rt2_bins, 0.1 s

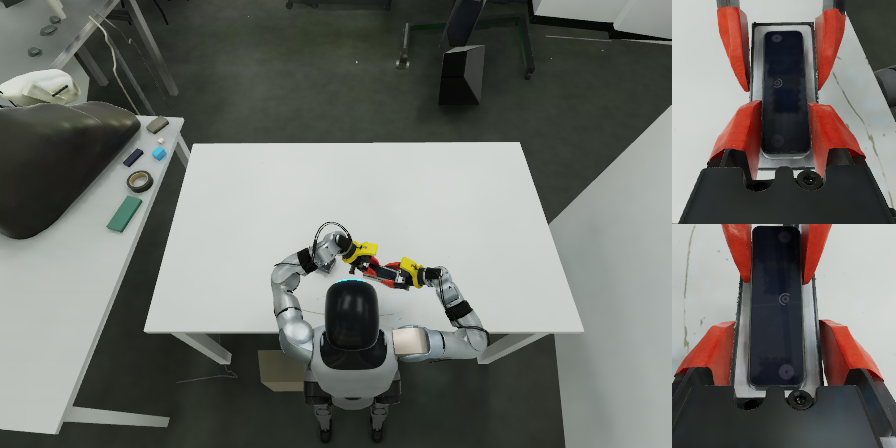R 231 -108 120, 25 82 -51, 96 -29 1, 47. L 240 -76 142, -22 -71 -67, -96 28 2, 27. Camera -195 36 1154, 51 1 -86, 0 -100 -1

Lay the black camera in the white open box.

0 128 128 128 129 128 128 129 127 127 127 128 128 128 189
